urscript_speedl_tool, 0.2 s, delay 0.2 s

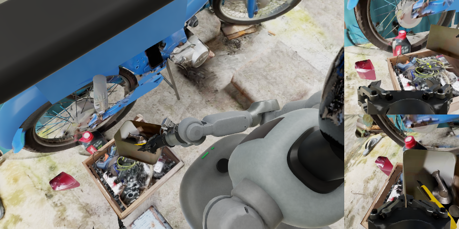R -146 978 251, -74 67 -8, 29 42 86, 3. L -259 966 -39, -35 58 74, 91 1 42, 97. Camera 1281, 0 92 40, 100 0 0

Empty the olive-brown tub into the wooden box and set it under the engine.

speedl(in_tool([-0.001, 0.001, -0.002, 0.00, 0.00, 0.00]), a=5) # right
rq_move(255) # right
speedl(in_tool([0.000, 0.000, 0.000, 0.00, 0.00, 0.00]), a=5) # left
rq_move(0) # left
